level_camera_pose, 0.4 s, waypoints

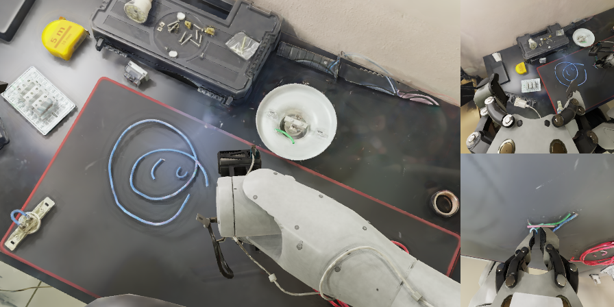R 35 943 131, 0 100 0, 100 0 7, 10. L -331 667 334, 61 57 55, 66 1 -75, 121. Camera 955, 0 96 28, 100 0 0
R509736283500600500600500507010 L417667334561557555566501425121

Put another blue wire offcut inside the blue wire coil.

R509735283500600500600500507000
